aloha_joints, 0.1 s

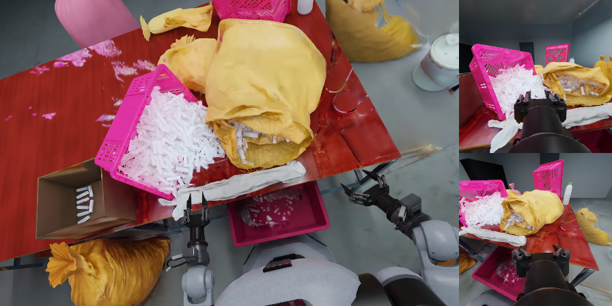R joints -116 72 70 136 25 -32 -38, 304 -316 152, 79 25 -56, 29 -96 -3, 90. L joints 110 -74 -36 -131 -13 3 -2, 386 241 174, 98 -10 -18, -10 -99 -3, 47. Camera 158 -30 1056, 37 12 -92, -22 -95 -21
[1.918, -1.294, -0.636, -2.293, -0.222, 0.053, -0.044, 0.53, -2.027, 1.256, 1.221, 2.368, 0.430, -0.556, -0.665, 1.00]

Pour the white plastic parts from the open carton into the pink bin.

[2.025, -1.285, -0.699, -2.306, -0.251, -0.072, -0.017, 0.50, -2.027, 1.256, 1.221, 2.368, 0.430, -0.556, -0.665, 1.00]
